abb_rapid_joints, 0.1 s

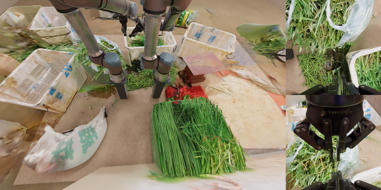R joints 85 -91 136 -141 -42 99, 412 86 557, 13 73 -67, 98 -18 0, 5. L joints 62 -97 122 -116 -89 71, 420 138 566, 1 0 -100, 99 -14 1, 10. Camera -593 19 1147, 47 -4 -88, -4 -100 3
T_ROB_R: MoveAbsJ [85.0,-91.1,136.5,-141.3,-41.7,98.6], vmax, fine, tool0;
T_ROB_R: g_MoveTo 5.4;
T_ROB_L: MoveAbsJ [62.0,-97.0,122.4,-115.8,-89.3,70.8], vmax, fine, tool0;
T_ROB_L: g_MoveTo 9.6;

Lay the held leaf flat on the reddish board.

T_ROB_R: MoveAbsJ [83.2,-92.2,136.8,-138.5,-41.5,96.0], vmax, fine, tool0;
T_ROB_R: g_MoveTo 0.0;
T_ROB_L: MoveAbsJ [63.2,-97.6,121.9,-114.8,-89.3,72.0], vmax, fine, tool0;
T_ROB_L: g_MoveTo 26.4;
